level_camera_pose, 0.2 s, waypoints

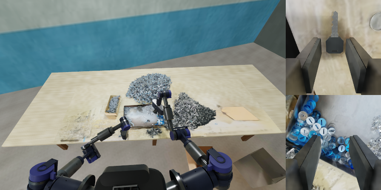R 129 1133 743, 0 100 1, -58 -1 82, 28. L -183 1234 559, -1 100 0, 14 0 99, 25. Camera 1252, -1 75 67, 100 2 0
R532783436500600501442499582028 L454808390499600500514500599025

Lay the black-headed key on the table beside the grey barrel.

R532783436499600500441499581028 L454808390499600500514500599028
